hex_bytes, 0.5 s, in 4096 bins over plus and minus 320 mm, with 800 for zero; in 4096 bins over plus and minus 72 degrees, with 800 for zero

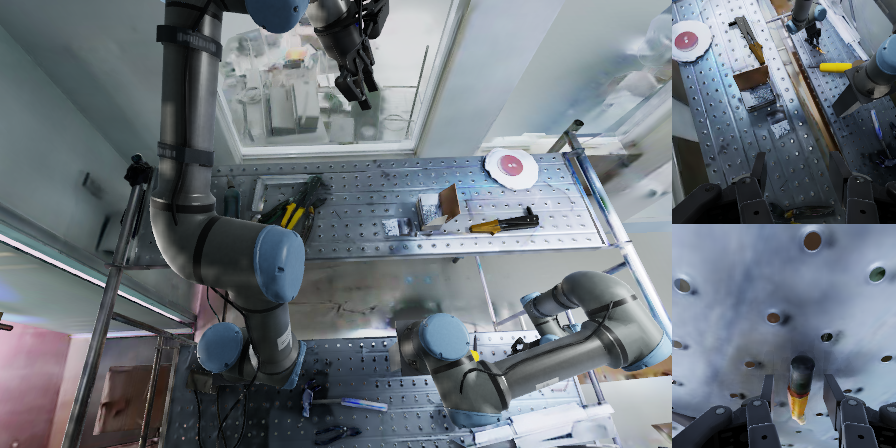R 744 1503 125, -42 88 -22, 46 0 -89, 39. L 68 493 551, 45 88 -14, -30 0 -95, 50. Camera 1531, 0 89 46, 100 0 0

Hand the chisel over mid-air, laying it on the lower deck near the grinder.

73181661B7F98B67FC6D78008008008008008006D7
